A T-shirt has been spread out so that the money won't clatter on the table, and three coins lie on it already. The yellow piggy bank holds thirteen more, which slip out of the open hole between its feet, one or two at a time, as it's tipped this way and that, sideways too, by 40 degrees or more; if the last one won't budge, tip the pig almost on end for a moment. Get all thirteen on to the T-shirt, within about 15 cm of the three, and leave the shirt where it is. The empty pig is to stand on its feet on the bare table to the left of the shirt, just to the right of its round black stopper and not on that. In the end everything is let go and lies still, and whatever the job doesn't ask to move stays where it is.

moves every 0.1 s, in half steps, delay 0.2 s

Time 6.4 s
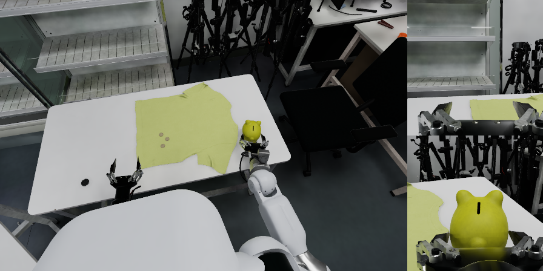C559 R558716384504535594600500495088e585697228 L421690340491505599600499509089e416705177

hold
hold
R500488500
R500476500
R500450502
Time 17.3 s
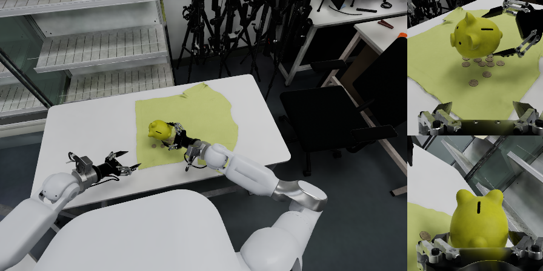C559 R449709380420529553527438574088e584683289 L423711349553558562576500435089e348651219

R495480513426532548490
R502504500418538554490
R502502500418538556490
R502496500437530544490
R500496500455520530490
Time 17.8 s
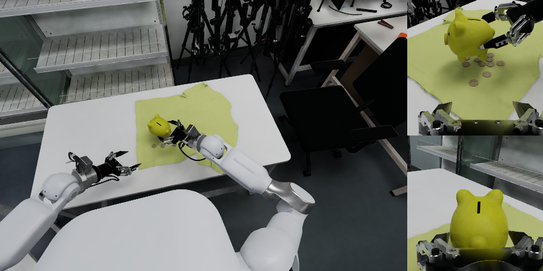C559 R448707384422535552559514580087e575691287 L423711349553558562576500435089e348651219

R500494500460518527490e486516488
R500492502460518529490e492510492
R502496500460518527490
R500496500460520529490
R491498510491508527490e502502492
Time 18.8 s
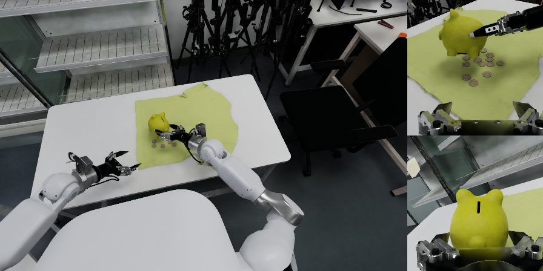C559 R446707388419522555559532574087e572696283 L423711349553558562576500435089e348651219

R497498497567480455490
R499498498547486468490
R499498498542486473490
R498496500542486471490
R500498502543488469490
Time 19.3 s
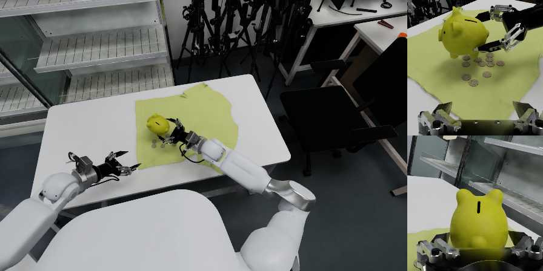C559 R446707387419522554542458581087e579685291 L423711349553558562576500435089e348651219

R500496500544488472490e505484512
R493496513519494488490e491498510
R487498526493500504490
R492496523455512530490
R501496513423522551490
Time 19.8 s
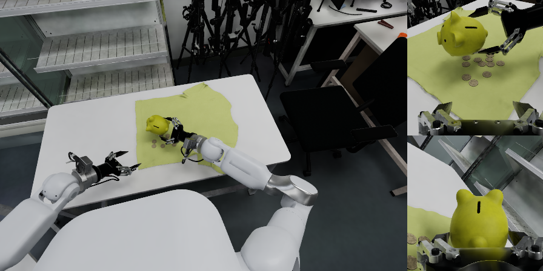C559 R444707389418523553531440574087e578684293 L423711349553558562576500435089e348651219

R500502500414524557490
R500500498416524557490
R502496500435520546490e463552460
R500494500455514532490e467540467
R500494500460512529490
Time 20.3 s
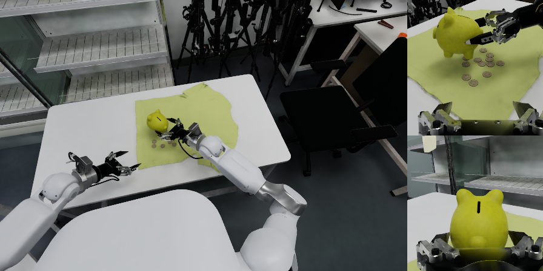C559 R444707391419523554558520579087e571694287 L423711349553558562576500435089e348651219

R500494500460512529490
R500494500457512531490
R498494500457512531490
R491492504473504501490e492490525
R480492507490496473490e502462566
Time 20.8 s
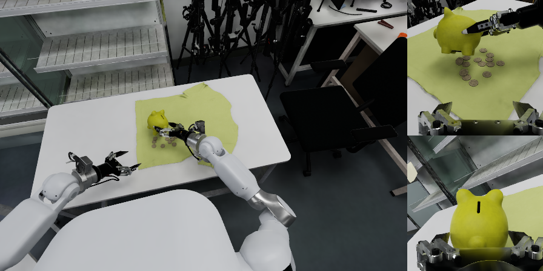C559 R444708391419525554556564553087e565699284 L423711349553558562576500435089e348651219

R485476511538482454490
R488482499575466449490
R499500496582460444490e566416558
R497500495582460444490e550418554
R498498500565470456490
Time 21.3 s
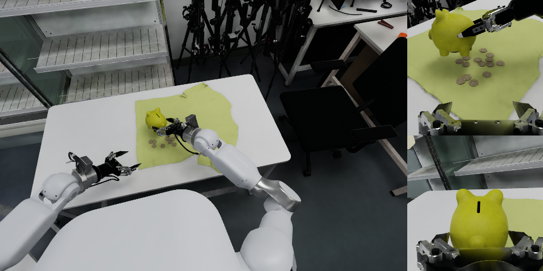C559 R442707392422535552559513580087e569690294 L423711349553558562576500435089e348651219

R497500497543478469490
R499498498540480473490
R502498500542482471490
R500500500542480471490
R499498498542478471490
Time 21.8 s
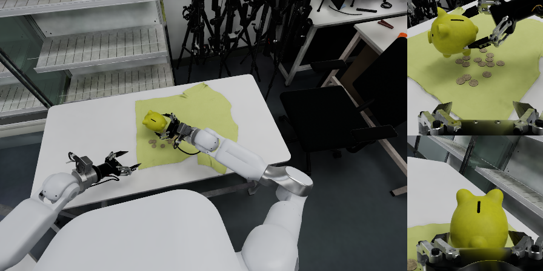C559 R442707392422535552532452581087e576677302 L423711349553558562576500435089e348651219

R509482513520490486490
R517470523498502500490
R518466527495504505490
R515468524495502505490
R511484515
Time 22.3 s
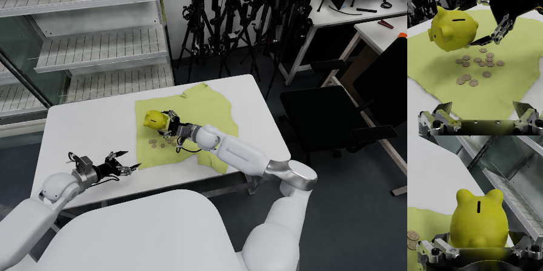C559 R444702394422535551524441577087e578672304 L423711349553558562576500435089e348651219

R506490510
hold
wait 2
R502510490505500505490
R503522480509500513490
R506540468509500513490
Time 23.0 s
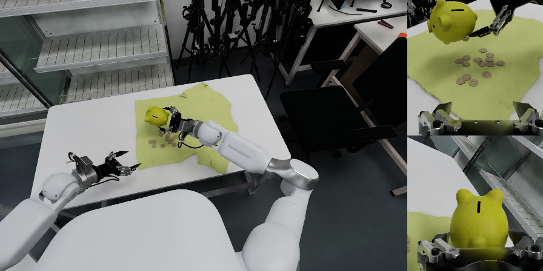C559 R445701395421531552527441576087e579673303 L423711349553558562576500435089e348651219

R504540468507500512490
R501524480467510533490
R502512492425522551490
R502500500414526557490
R497496497415524559490
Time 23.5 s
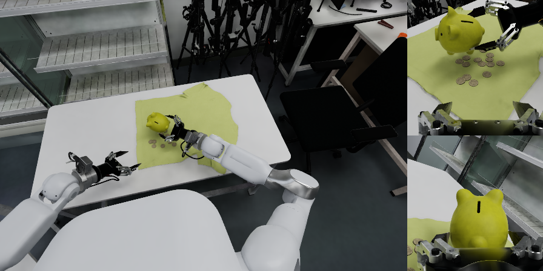C559 R446707391419523554550479584087e579681296 L423711349553558562576500435089e348651219

R495498495435518546490e474554463
R499500498455512532490e477544469
R500498500460512529490
R502500500458512529490
R500500498456512528490
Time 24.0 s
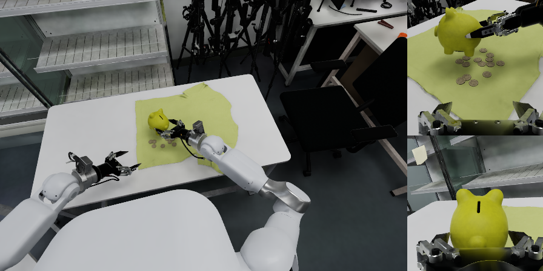C559 R446706391419522554558538572087e574691289 L423711349553558562576500435089e348651219

R500500500456512528490
R517498490482506514490
R537498483507500498490
R528500486547486470490
R504494493579476450490
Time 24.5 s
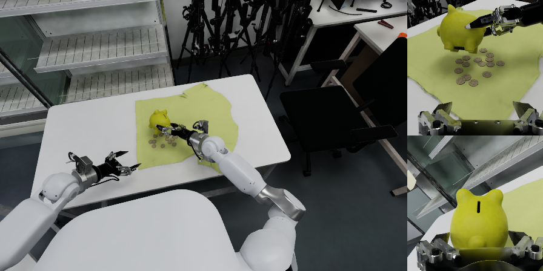C559 R450707390419523554555562556087e573693286 L423711349553558562576500435089e348651219

R493498494584474443490
R495500495584474443490
R497500495565480454490
R499502498545486468490
R497500497542488473490e504488507
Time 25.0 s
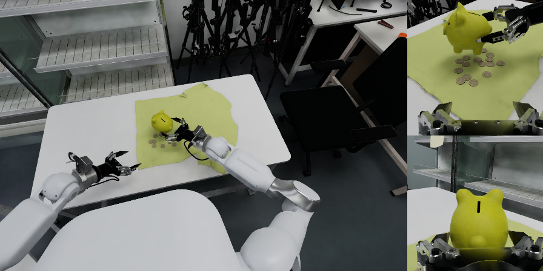C559 R451707389419523554551481584087e582684290 L423711349553558562576500435089e348651219

R499500498542488471490e504490507
R499502498542488471490
R499498498544486472490
R516496487510494476490
R534498480477502478490
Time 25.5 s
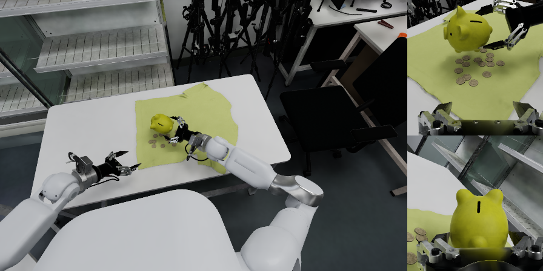C559 R450706388418522553530438572087e584680293 L423711349553558562576500435089e348651219

R517484482449514514490
R498482493426532548490
R497502495416538555490
R497500495418536556490
R500496498437528544490
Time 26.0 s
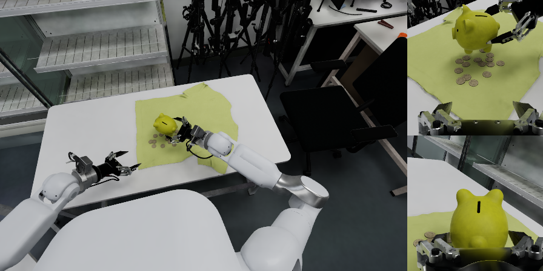C559 R455707386422536551551490585087e584681291 L423711349553558562576500435089e348651219

R500500498457520531490
R500500500461520525490
R497500497460518527490
R497496497460518529490e492512492
R502500500458520529490e499502498
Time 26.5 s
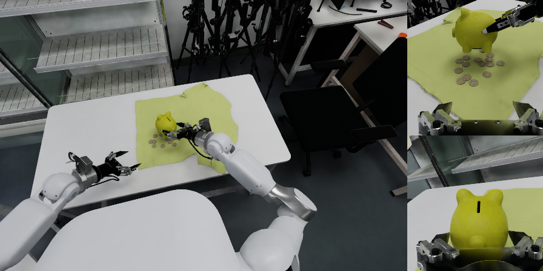C559 R454706386422535552562545564087e579691283 L423711349553558562576500435089e348651219

R517500490492508523490
R526498478522498520490
R524516477514496510490
R508510492541488477490
R500498500576478451490
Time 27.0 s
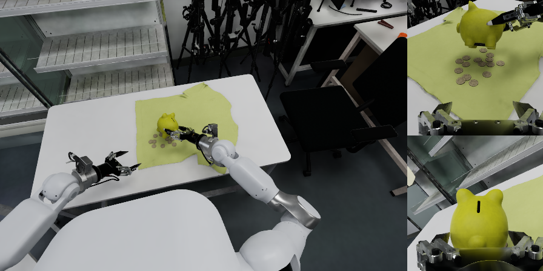C559 R458707384419523554555561557087e582691279 L423711349553558562576500435089e348651219

R497500495586474443490
R497502497586474443490
R497502495565480454490
R499500498545486468490
R497498497542488473490
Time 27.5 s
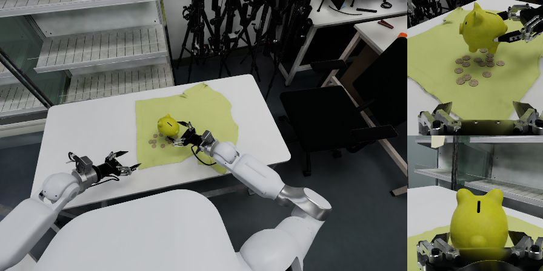C559 R459707384419523554551481584087e588683284 L423711349553558562576500435089e348651219

R497498497542488473490
R500500498542488471490
R500498500545488470490
R506484510522494485490e503494505
R512470519498498501490e501498502
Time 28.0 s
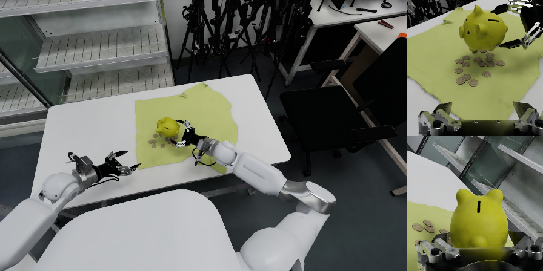C559 R459706384419523554530437572087e590678287 L423711349553558562576500435089e348651219

R516466525492502506490
R515474522495502503490
R509486513
R502494507
hold
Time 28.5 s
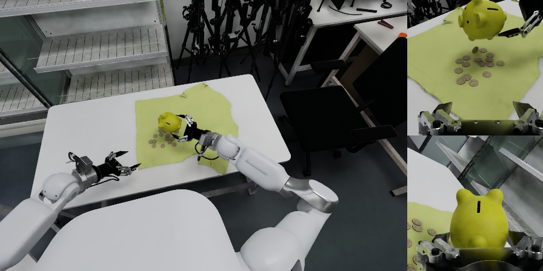C559 R461700388419523553531440574087e591677288 L423711349553558562576500435089e348651218

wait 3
R483500487495500503490 L479494486502498500500
R463500476489500503490 L456488470502498499500
R444496461486500505490 L444488461500496498500
R439494454488498505490 L444488461502496499500
R438492451488498505490 L446486460502498499500
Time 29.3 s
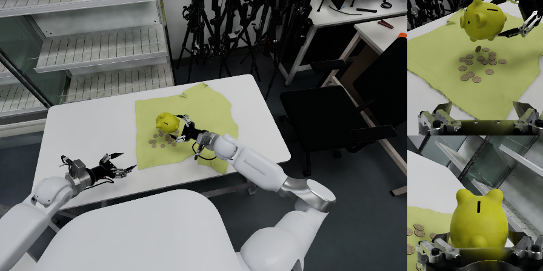C559 R454701384419526552533447578087e588679289 L414708343552556565578500437089e347644211

R440494452486498505490 L444488459502496499500
R438492451486498505490 L443488463503496497500
R439492454488498505490 L444492461500496498500
R437492453488498505490 L439494462500496498500
R439496454486498505490e459534500 L439494462502496499500
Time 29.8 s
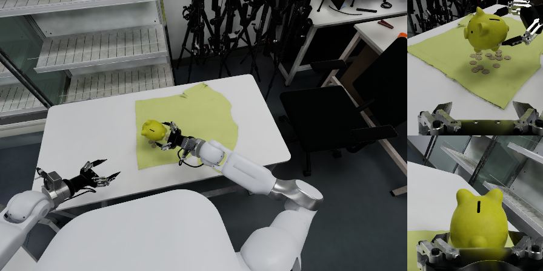C559 R441700374417528549534457583087e581684291 L401704335552553567579500439089e348633200

R439494454488498505490e457534498 L437496462500494498500
R442496452488498505490 L438496460500496498500
R442496452486498505490 L437496464502496499500
R440498452486498505490 L435498463
R440498452486498505490 L435498463500494498500
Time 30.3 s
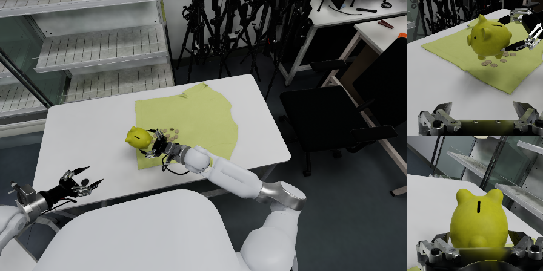C559 R424700362416531544535470589087e569692291 L385701325551549571581500441089e350621192

R440500452486498505490 L433494465502494499500
R442498452486498505490 L435498463500496498500
R442500452486498505490e459512508 L435498465500496498500
R443502455486500505490e461508509 L433498465502494499500e507470496
R443502457486500505490 L433498465502494500500e506472500
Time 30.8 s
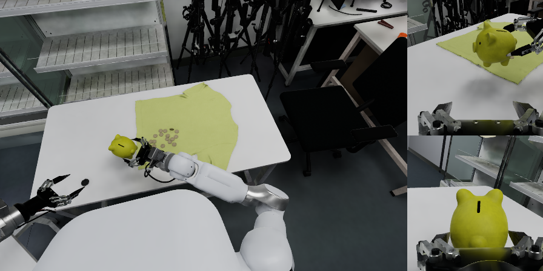C559 R409700350414533539535483592087e557698291 L369698316549546574583500444089e353613188

R441502456486498505490 L433500465500496500500
R443506457486498505490 L434496469502496499500
R443510457486500505490e459504508 L430500468500494498500
R443512455487500503490e461496515 L432500466500494498500
R445512457491498502490 L437500470
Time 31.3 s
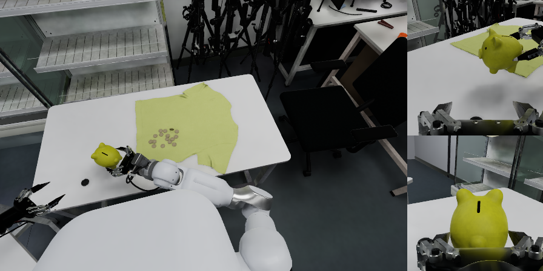C559 R395700340412533535535495593087e546701292 L355697309548544576585500447089e354610187

R446514460491498502490 L447502474500496500500
R469514476 L468502486
R485530486e502484523 L489504493
R491542494e513476532
R493544496
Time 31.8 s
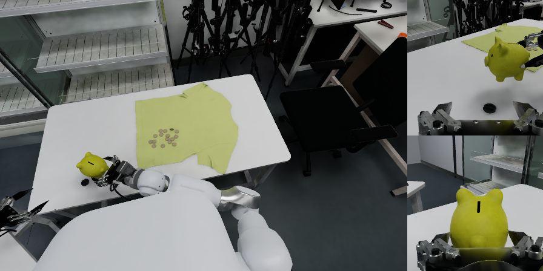C559 R385703332411533532534502594087e538701293 L345696304546543578586500449089e354609187

R495530497
R497524497
R497520495e505482522
R498520493e508478527
R500516502
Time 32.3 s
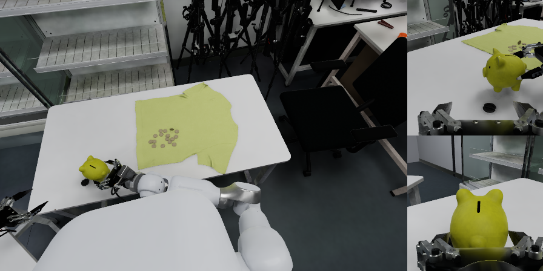C559 R383711331411534531534502594087e539699296 L345696304546543578586500449089e354609187

R500518500
R500518500
R500516498e505488514
R501510496e504488516
hold
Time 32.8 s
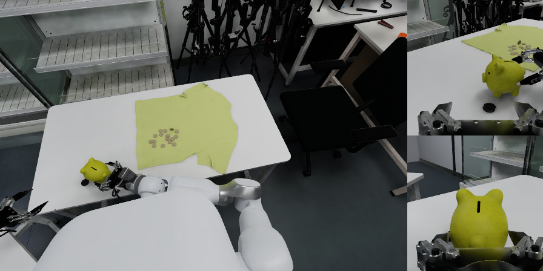C559 R383715331411534532534502594087e540696299 L345696304546543578586500449089e354609187

hold
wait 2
R499504504
R497506505498502500490
R499512506
R498510501e500492510
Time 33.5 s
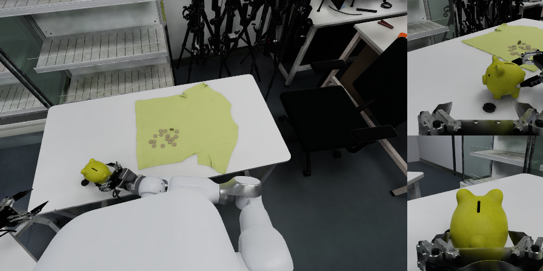C559 R383716332412535532535501594087e540695301 L345696304546543578586500449089e354609187

R500514500e503490511
R500516500
R502514500500500500514
R500500500
R500500500500500500500
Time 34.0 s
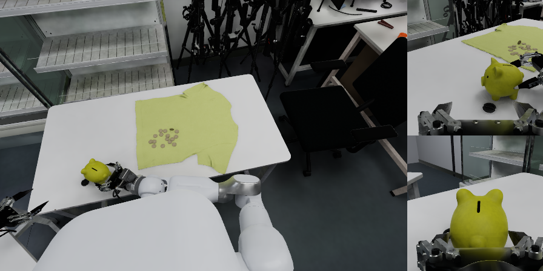C559 R382717332412534532535502594087e540694302 L345696304546543578586500449089e354609187

hold
hold
hold
hold
R500502500500498498500
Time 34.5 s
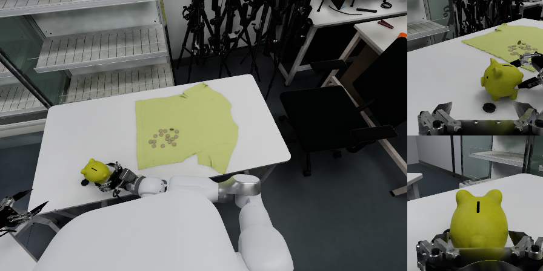C559 R382716332411533532535502594087e540694302 L345696304546543578586500449089e354609187

R500502498501498496500
R520492495
R538482487
R544476482
R538474479e539484508
R532476481e534482511
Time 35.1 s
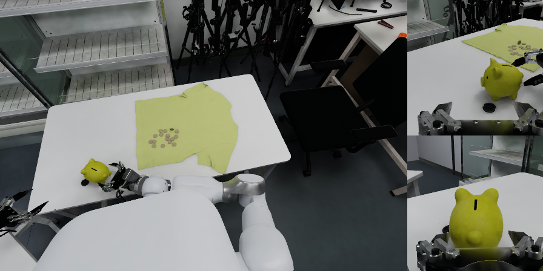C559 R388714330412535532535501594087e545693303 L345696304546543578586500449089e354609187

R517484488
R524476485
R541464484
R528470488
R506488491
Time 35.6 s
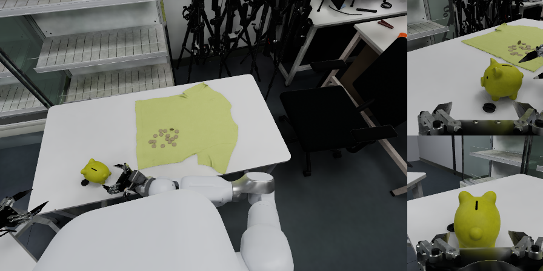C559 R397708327412534532535501594087e552690303 L345696304546543578586500449089e354609187

R501502496
R499502496
hold
Re500494506
Re500494506
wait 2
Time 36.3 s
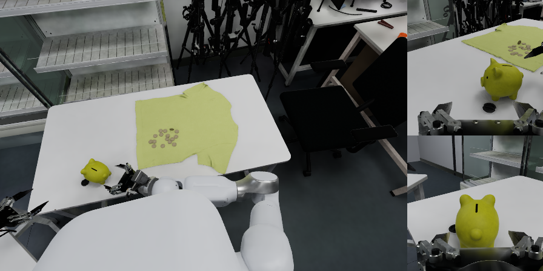C559 R398707326412535532534501594087e555689303 L345696304546543578586500449089e354609187

hold
hold
hold
hold
hold
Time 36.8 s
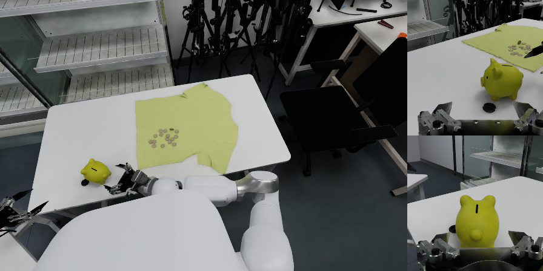C559 R398707326412534532534501594087e555689304 L345696304546543578586500449089e354609187

hold
hold
hold
hold
hold
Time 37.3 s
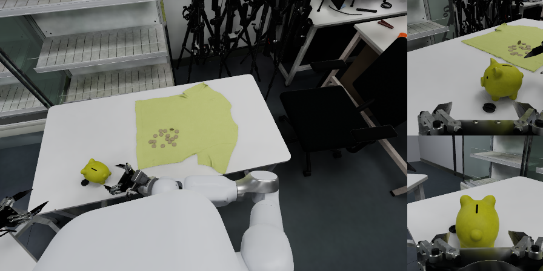C559 R398707326412534532534501594087e555689304 L345696304546543578586500449089e354609187

done
